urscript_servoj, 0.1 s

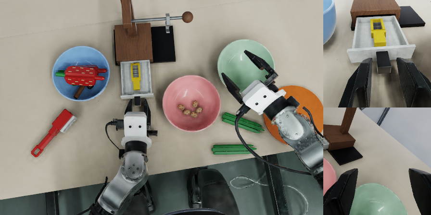R joints -15 -67 16 -19 35 3 4, 341 -154 138, 86 49 -18, 51 -72 48, 60. L joints -9 22 -31 -24 -26 25 35, 312 60 23, 94 -13 -31, -14 -99 0, 27. Camera 146 27 816, 19 -2 -98, -12 -99 0
servoj([-0.2588, -1.1745, 0.2805, -0.3332, 0.6175, 0.0456, 0.0718]) # right
rq_move(69) # right
servoj([-0.1595, 0.3879, -0.5442, -0.4114, -0.4513, 0.4377, 0.6066]) # left
rq_move(169) # left

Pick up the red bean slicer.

rq_move(67) # right
servoj([-0.1617, 0.3880, -0.5396, -0.4298, -0.4623, 0.4623, 0.6180]) # left
rq_move(167) # left
